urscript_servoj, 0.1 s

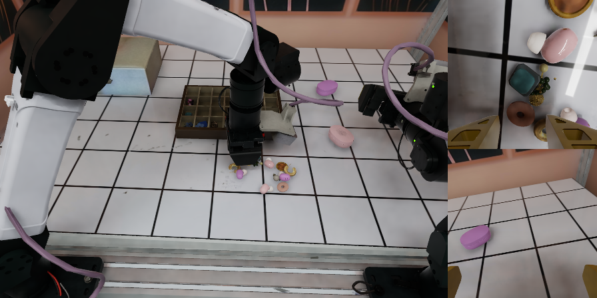R joints -5 90 12 65 2 7, 362 -337 101, 97 -11 -22, -13 -98 -11, 93. L joints -52 125 95 -60 0 31, 260 -19 25, 1 0 -100, -99 -13 -1, 30. Camera -151 4 468, 69 3 -72, 3 -100 -1
servoj([-0.0822, 1.5625, 0.2079, 1.1339, 0.0362, 0.1273]) # right
rq_move(0) # right
servoj([-0.9092, 2.1806, 1.6629, -1.0421, -0.0051, 0.5358]) # left
rq_move(173) # left

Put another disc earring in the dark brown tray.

servoj([-0.9102, 2.1941, 1.6350, -0.9992, -0.0121, 0.5382]) # left
rq_move(175) # left
